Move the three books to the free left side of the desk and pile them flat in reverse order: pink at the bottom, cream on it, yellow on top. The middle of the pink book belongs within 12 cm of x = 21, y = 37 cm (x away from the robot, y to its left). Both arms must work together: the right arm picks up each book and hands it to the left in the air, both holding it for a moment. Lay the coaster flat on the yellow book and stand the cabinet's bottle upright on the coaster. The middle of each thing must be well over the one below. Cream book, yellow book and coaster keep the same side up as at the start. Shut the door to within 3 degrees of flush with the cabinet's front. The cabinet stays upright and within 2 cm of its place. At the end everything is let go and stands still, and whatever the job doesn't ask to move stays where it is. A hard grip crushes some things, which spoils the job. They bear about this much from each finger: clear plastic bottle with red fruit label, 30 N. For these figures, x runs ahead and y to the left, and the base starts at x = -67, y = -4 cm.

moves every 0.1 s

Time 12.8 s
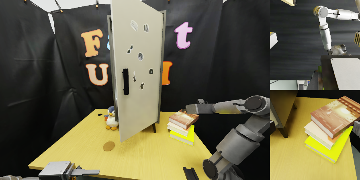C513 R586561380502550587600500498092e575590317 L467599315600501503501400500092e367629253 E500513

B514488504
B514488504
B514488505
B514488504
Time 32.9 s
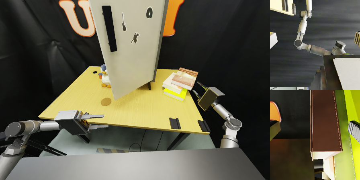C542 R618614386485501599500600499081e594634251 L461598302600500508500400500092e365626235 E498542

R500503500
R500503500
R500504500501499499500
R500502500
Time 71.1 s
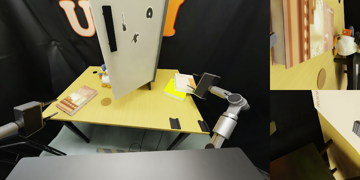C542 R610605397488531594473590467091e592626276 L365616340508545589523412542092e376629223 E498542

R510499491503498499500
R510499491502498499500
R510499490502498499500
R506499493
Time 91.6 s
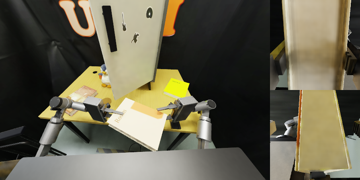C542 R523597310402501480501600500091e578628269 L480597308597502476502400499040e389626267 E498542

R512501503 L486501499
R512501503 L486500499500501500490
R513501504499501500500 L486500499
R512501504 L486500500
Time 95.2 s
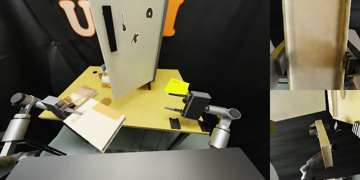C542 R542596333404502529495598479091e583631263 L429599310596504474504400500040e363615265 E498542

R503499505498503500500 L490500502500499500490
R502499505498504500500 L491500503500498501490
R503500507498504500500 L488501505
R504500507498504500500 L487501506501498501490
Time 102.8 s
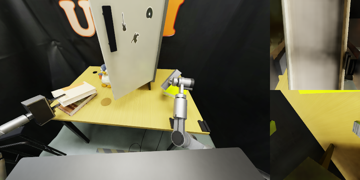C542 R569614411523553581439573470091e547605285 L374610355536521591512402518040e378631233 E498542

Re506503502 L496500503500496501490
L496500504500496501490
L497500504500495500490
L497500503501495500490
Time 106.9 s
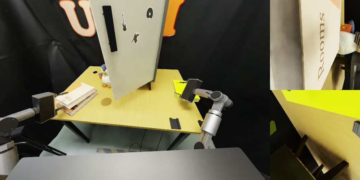C542 R588624394481553583461573444091e579624278 L371618357518547587522412543092e379630244 E498542

R511502494500494500500 L493501487e501501494
R511500495500494499500 L493501488
R507500497500497499500 L493502488
R503501499 L493502487
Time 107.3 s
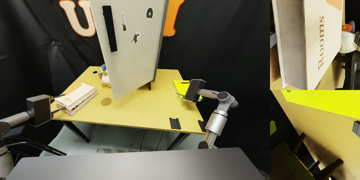C542 R591624393476553581464573442091e583624279 L368618352518547587522412543092e379630241 E498542

L493501487
L493501487
L493503487
L494502488
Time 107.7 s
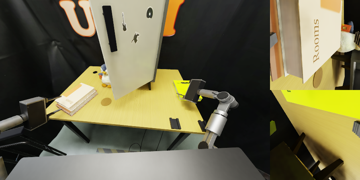C542 R591624393476553581464573442091e583624279 L366617347517546587522412542092e378630237 E498542

L497502493
L498498497
L498494498
L498493498e497498508
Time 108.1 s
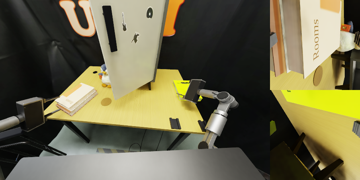C542 R591624393476553581464573442091e583624279 L365615346517546587522412542092e376630237 E498542

L499493498e499498508
L499494498
L499495498
L499496499
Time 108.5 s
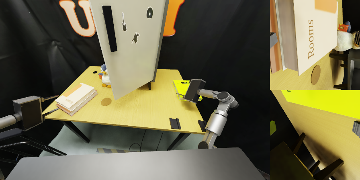C542 R591624393476553581464573442091e583624279 L365612345518546587522412542092e375629239 E498542

L499496499
L499497498
L498497498
L499497499
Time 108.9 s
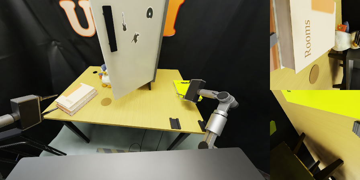C542 R591624393476553581464573442091e583624279 L365610345517546587522412542092e374628240 E498542

L499498499
L499498499
L499497499e501499507
L499497499e501499507
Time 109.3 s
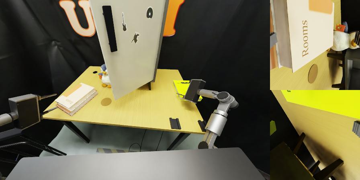C542 R591624393476553581464573442091e583624279 L364608345517546587522412542092e373628241 E498542

L499498499
L499498498
L499497498
L498498499
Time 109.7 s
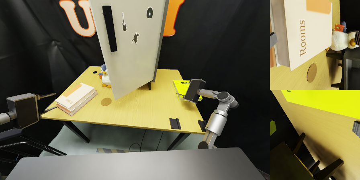C542 R591624393476553581464573442091e583624279 L364607344517546587522412542092e372628242 E498542

hold
hold
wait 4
R500481499505496498500
R500461498510493496500
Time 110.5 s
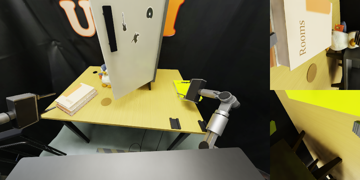C542 R591620392474551582468576443091e585624279 L364606344518546587523412542092e372627243 E498542

R506473496508495498500
R511492495505497499500
R512499494504498499500
R513499494503498499500
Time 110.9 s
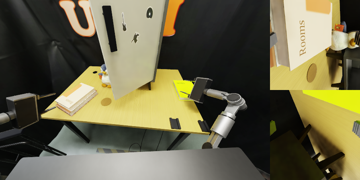C542 R595615390471544585473581449091e589625278 L364606344518546587522412542092e372627243 E498542

R513499494503498499500
R513498494504498499500
R511499494503498499500
R511499494502498499500
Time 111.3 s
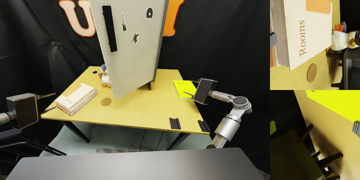C542 R600615387469540586476584452091e592626275 L364606344518546587522412542092e372627243 E498542

R512500494503498499500
R513500494503498499500
R512500494503499499500
R513500494503498499500
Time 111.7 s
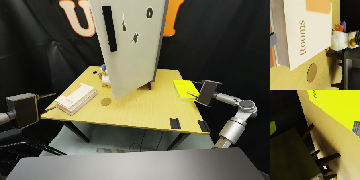C542 R606615385467537587478587455091e596627273 L364606344518546587522412542092e372627243 E498542

R513500494503498499500
R513499494503499499500
R509500496
R509500496502498500500
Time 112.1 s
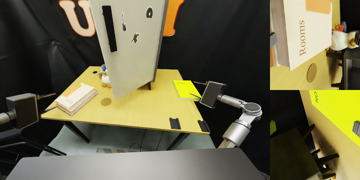C542 R610615383466534587480588458091e599627271 L364606344517546587522412542092e372627243 E498542

R511500494503498499500
R513500494503498499500
R512500494503498499500
R513500494503498499500
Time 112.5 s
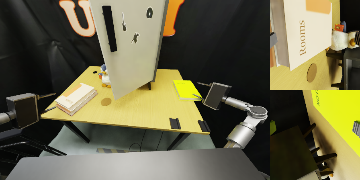C542 R615615380463531588483591461091e602628269 L364606344518546587522412542092e372627243 E498542

R513500494503498500500
R513499494503498500500
R509499495
R509499495502499499500
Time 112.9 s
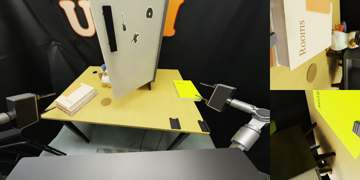C542 R620615378461528588485592464091e606627268 L364606344517546587522412542092e372627243 E498542

R511500494503498499500
R513500494503498499500
R513500494503498499500
R512500494503498499500
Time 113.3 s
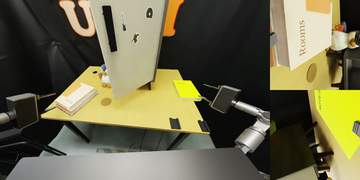C542 R625615376459524588487594468091e609627267 L364606344518546587522412542092e372627243 E498542

R513500494503499499500
R513499494503499499500
R509499496502498500500
R509502495503498500488
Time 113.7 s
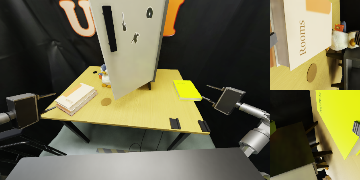C542 R630615373457521588489595471089e613626266 L364606344517546587522412542092e372627243 E498542

R510504494504498499488
R512504494504497499494
R512504494504497499500
R512504494505498499500
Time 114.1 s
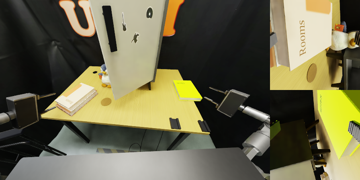C542 R634617371453516587492597477081e616625265 L364606344518546587522412542092e372627243 E498542

R510503496504498499500
R505507498503498499500
R502511499504497498500
R501513499505497499500
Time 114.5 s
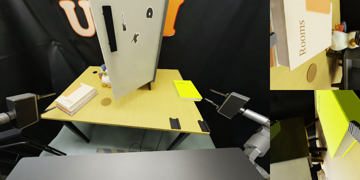C542 R636621370450512586495598483081e619625265 L364606344518546587522412542092e372627243 E498542

R501512499504497499500
R501512499504497499500
R502510500504498499500
R501508500503498500500
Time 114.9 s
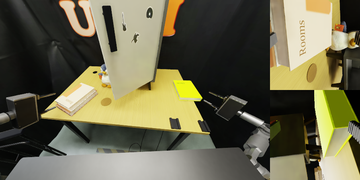C542 R637626370447508584497599488081e621624265 L364606344518546587522412542092e372627243 E498542

R501507500502498499500
R500507500502499499500
R500507500503499500500
R500507500503498500500
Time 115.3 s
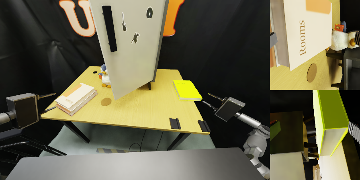C542 R637630369445505583498600492081e622623266 L364606344518546587522412542092e372627243 E498542

R500506500
R500504500501499499500
R500504500502499499500
R500504500
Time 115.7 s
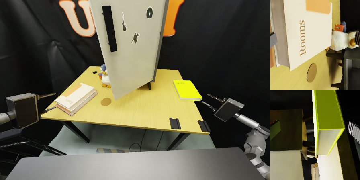C542 R637632369443504582499600495081e624621266 L364606344518546587522412542092e372627243 E498542

R500504500501499500500
R500504500
R501503500502499499500
R500504500
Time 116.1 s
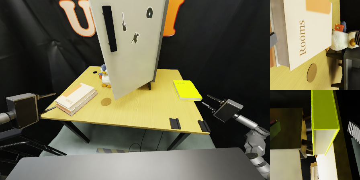C542 R637634369442502582500600497081e626620267 L364606344518546587522412542092e372627243 E498542

R500504500
R500504500501499500500
R500503500502499500500
R501503500
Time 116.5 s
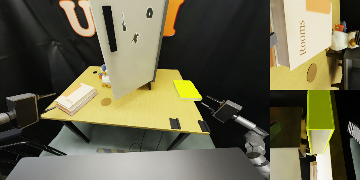C542 R637635369441501581500600499081e627619267 L364606344518546587522412542092e372627243 E498542

R501504500501499499500
hold
hold
hold
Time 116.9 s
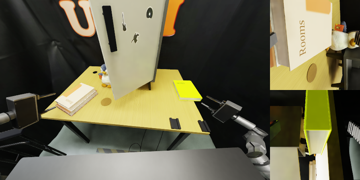C542 R637636369441501581500600499081e628618268 L364606344518546587522412542092e372627243 E498542

hold
R496500505
R492499510
R492499511
R492499511
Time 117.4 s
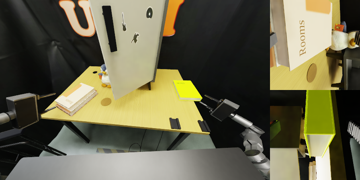C542 R635636373441501581501600500081e627618269 L364606344518546587522412542092e372627243 E498542

R492500512
R491500512
R493499509
R493499509
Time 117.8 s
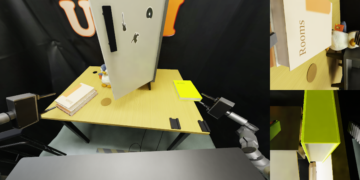C542 R631636377441500581500600500081e625618272 L364606344518546587522412542092e372627243 E498542

R493500511
R492500512
R492499511
R491499511
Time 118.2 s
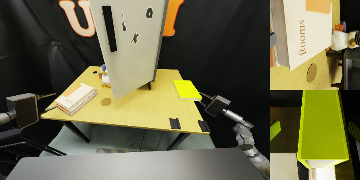C542 R628636382441500581500600500081e624618275 L364606344518546587522412542092e372627243 E498542

R492500511
R493500510
R497499505500500500460
R499500501500500500460
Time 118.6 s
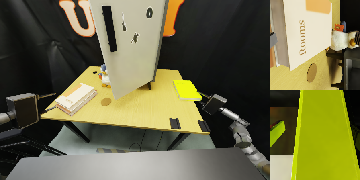C542 R626636385441500581500600500063e623617276 L364606344518546587522412542092e372627243 E498542

R500500500500500500460
R500499500500500500460
R500499500500500500460
R500500500500500500461
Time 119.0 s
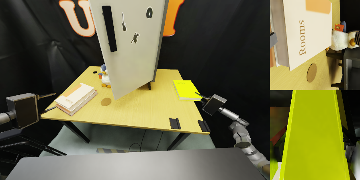C542 R625637385441501580501600499039e622617276 L364606344518546587522412542092e372627243 E498542

R500500500500500500461
R500499500500500501461
R500488497
R499477494
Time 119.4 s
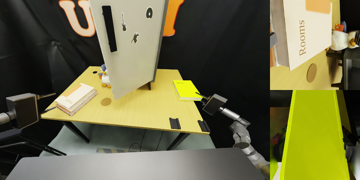C542 R625634384441502580500600498039e621618276 L364606344517546587522412542092e372627243 E498542

R498474493
R498473493
R499484496
R500495499
